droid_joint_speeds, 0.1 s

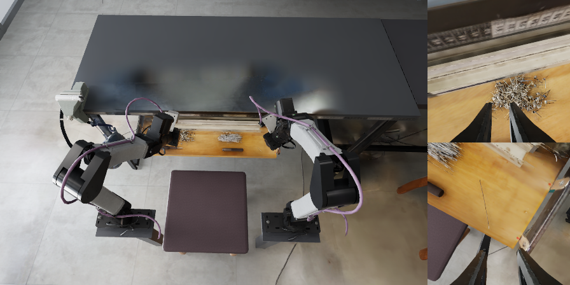R joints 9 88 57 -45 -5 -22, 300 -246 94, 22 12 -97, 53 -85 1, 27. L joints -28 90 40 2 -10 -10, 350 155 75, 66 -17 -73, -24 -97 0, 16. Camera -160 -33 977, 46 2 -89, 3 -100 -1

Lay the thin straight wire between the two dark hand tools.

[0.21, 0.45, -0.01, 0.33, 0.00, -0.13, 0.71, 0.44, -0.42, -0.03, -0.46, 0.41, 0.46, 0.82]
